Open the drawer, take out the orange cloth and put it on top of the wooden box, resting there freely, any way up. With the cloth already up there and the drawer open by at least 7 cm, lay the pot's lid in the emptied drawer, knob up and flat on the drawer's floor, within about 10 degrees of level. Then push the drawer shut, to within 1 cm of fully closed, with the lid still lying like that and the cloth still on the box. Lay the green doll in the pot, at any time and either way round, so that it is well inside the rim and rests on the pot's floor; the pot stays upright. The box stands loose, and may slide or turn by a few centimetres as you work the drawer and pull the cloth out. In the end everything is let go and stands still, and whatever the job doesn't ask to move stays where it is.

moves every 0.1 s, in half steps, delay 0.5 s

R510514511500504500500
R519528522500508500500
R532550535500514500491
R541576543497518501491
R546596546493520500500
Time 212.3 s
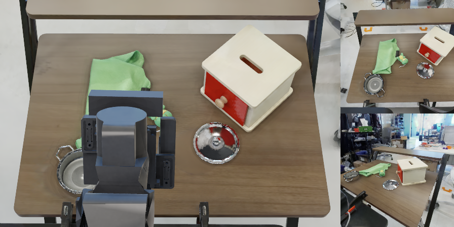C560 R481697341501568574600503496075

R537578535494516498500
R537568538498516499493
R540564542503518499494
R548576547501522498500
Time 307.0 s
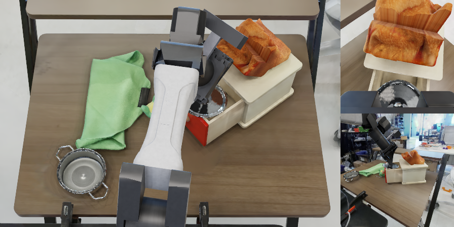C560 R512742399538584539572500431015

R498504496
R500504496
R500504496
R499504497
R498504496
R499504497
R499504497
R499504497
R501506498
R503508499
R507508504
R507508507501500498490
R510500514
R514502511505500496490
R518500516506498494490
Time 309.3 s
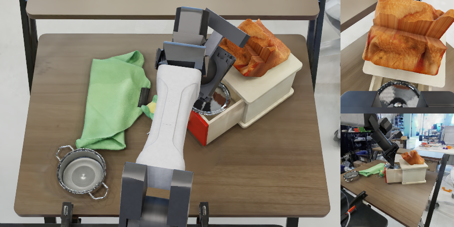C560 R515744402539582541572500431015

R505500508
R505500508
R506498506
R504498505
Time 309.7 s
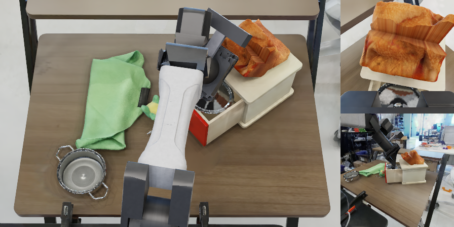C560 R516744403541581542572499431015

R502498504
hold
R499496502
R499496502
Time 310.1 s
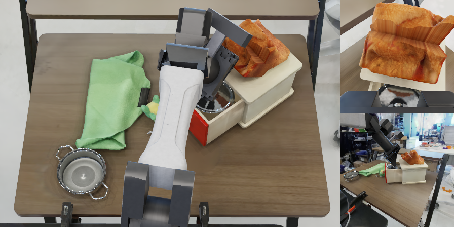C560 R517745403541581542572499431015

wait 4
R499496502
hold
hold
R499504502
R501510503
R501522503
R501536498496500502490
R500550496492500505490
R500558496491500506490
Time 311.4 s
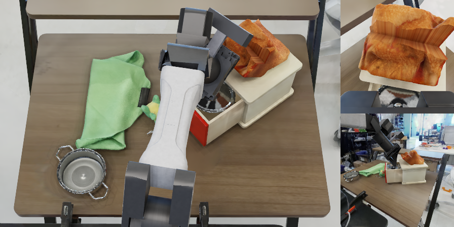C560 R517745404541581542572499431015

R500546496494500506490
R499536497497500505490
R499524502
R499524502500500504490
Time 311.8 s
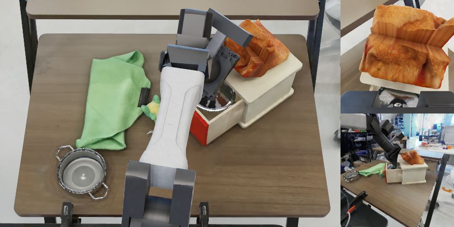C560 R517746405541580543572500431015

R498530496497500505490
R499532494497500505490
R499532494497500505490
R498532496497500505490
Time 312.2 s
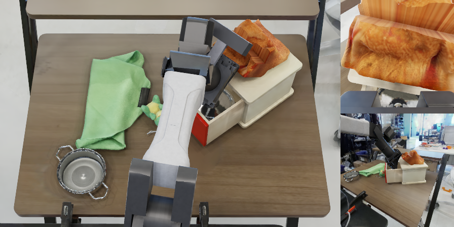C560 R518753404540582540572499431014

R496534495494500506490
R497534493494500506490
R496526495497500505490
R497512493
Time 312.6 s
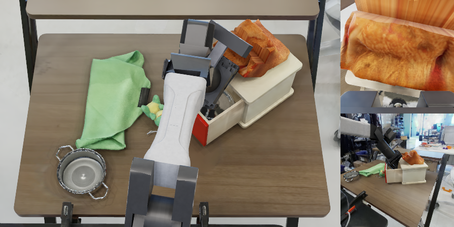C560 R518755404540582541572499431014

R495512492
R494512491
R494510491
R494508491
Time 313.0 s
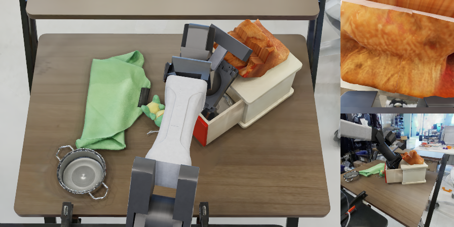C560 R518759405539583540572499431014

R495506490
R495504490
R496504491
R499496494
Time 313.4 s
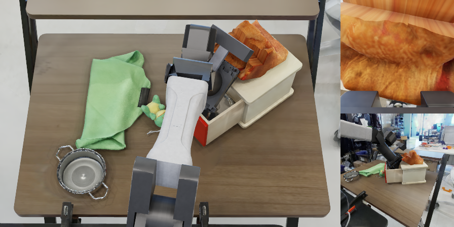C560 R518759405539583541572500431014

R499492497
R499492497
R499492497
R499492497
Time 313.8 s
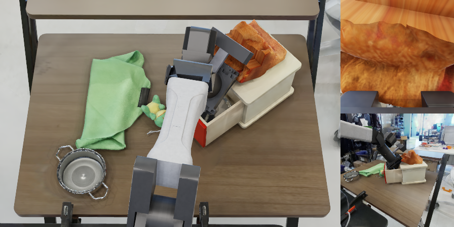C560 R517761404538584540572500431015

R499492497
R499492497
R501494498
R500494500
R502494501
R502494501
R502494501
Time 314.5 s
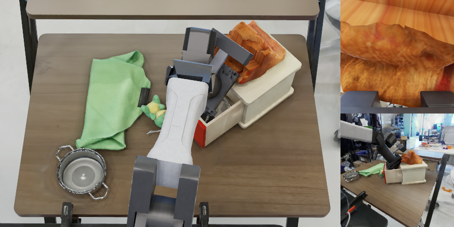C560 R517761404537584539572500431015

R501494503
R501494503
R501494503
R502494504
R501494503501500498514
R502496504501500498513
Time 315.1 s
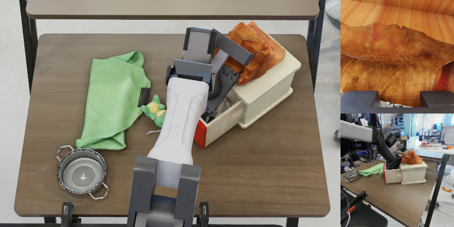C560 R517761403537584538572500431015

R502496504501500498512
R503496507
R504494509
R502496511
R504498509
R504470512508500498500
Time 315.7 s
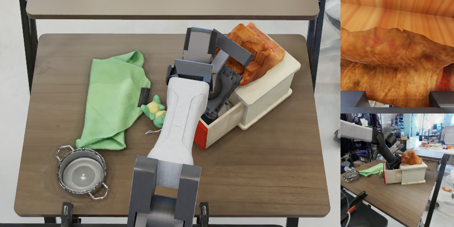C560 R518761402537585537572499431028

R505442515512500496500
R504418512514500492500
R504396509517500492500
R500376504518500490500
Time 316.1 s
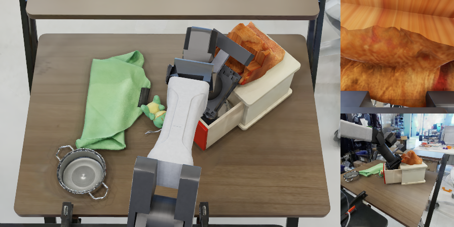C560 R518761402537585537572499431025

R495376497515500491500
R485408486510502492500
R476442475503502492500
R468486468494504494505
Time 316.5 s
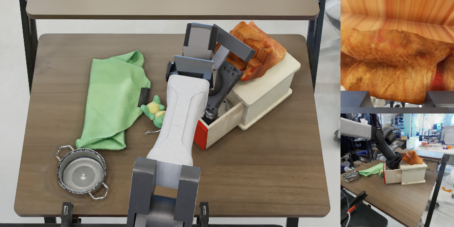C560 R518755404538583540572500431025

R464510470493504496505
R467520474497506498500
R468518475499508497500
R473496483507510497500
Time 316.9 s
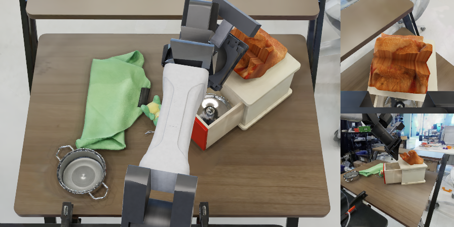C560 R519733405543575550572505430025

R474474488514510497500
R468476487515512495500
R461488480513514494500
R456498476513514494500
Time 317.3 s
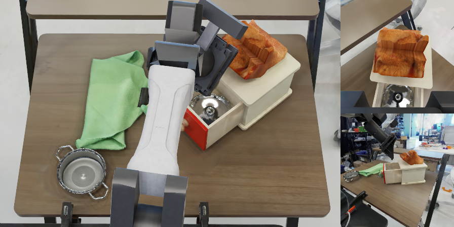C560 R514732400545576546571500430031

R455504474512514496500
R457528470509516494509
R462546471509516494509
R463566469507516493505
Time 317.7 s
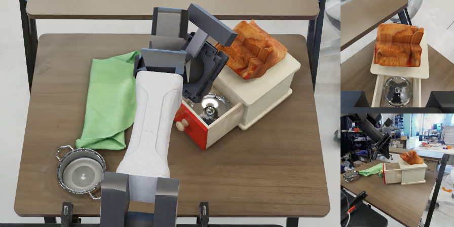C560 R511730397549574546569500427031

R472556477506514494500
R480554487509510494500
R489544498514508492500
R494550498514506492500
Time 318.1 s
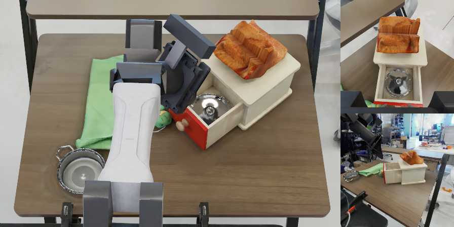C560 R503731392554571546565500424038

R492542497512506493500
R492532505512504496500
R495528508511502498500
R497534505508502498500
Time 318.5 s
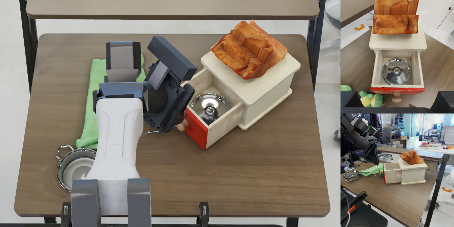C560 R499740388558569543562497422039

R497538501
R497542498
R496544495
R496552491
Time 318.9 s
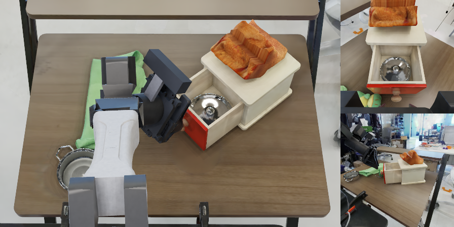C560 R499745387561565545561498421039

R498558489
R499556487493500500500
R498554489493500500500
R497552486493500500500
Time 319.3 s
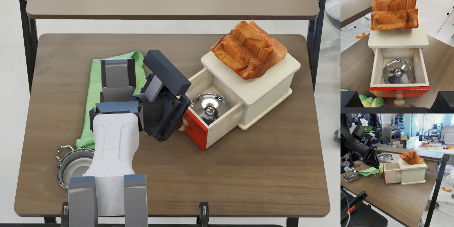C560 R499745389562562548560501420039

R497554486491502499500
R498554485491502499500
R498554485491500499500
R496546483491500499500
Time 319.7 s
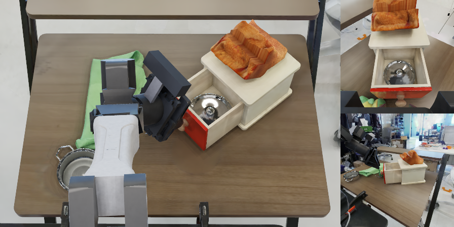C560 R499746390562562549560503420039

R496528491
R496506500
R497494505
R500490504
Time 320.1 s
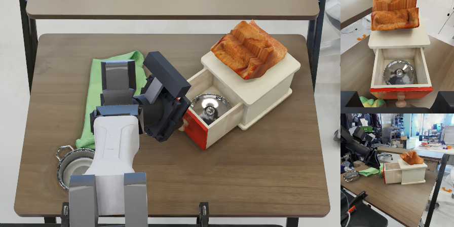C560 R499748390562562548560502420039

R500492504
R501492503
R501492503
R501492503
